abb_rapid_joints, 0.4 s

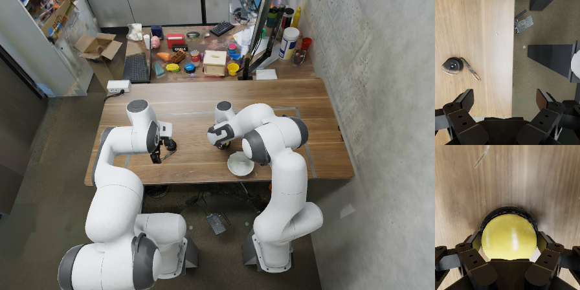R joints 12 29 8 -122 -8 150 72, 536 -49 28, 0 0 -100, -100 1 0, 75. L joints 0 -39 0 -153 0 113 45, 334 249 297, -1 -1 -100, -100 0 1, 85. Camera -178 4 1250, 49 -1 -87, -5 -100 -1
T_ROB_R: MoveAbsJ [12.4,28.6,7.7,-122.0,-7.9,150.2,71.6], vmax, fine, tool0;
T_ROB_R: g_MoveTo 75.3;
T_ROB_L: MoveAbsJ [0.1,-39.4,0.0,-153.2,-0.4,113.3,44.8], vmax, fine, tool0;
T_ROB_L: g_MoveTo 84.9;

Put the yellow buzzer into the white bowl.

T_ROB_R: MoveAbsJ [11.9,23.8,8.3,-124.1,-6.7,147.6,70.7], vmax, fine, tool0;
T_ROB_R: g_MoveTo 35.3;
